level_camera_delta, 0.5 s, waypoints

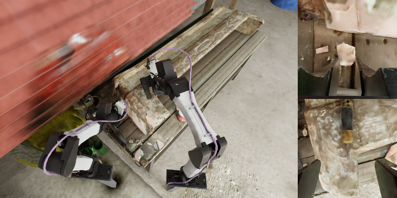R 43 660 482, -36 70 61, 86 0 51, 86. L -146 909 444, 50 66 56, 73 3 -68, 26. Camera 965, 2 84 54, 100 -3 0

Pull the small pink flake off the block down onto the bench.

R500500500500500500501 L496522484491500503474
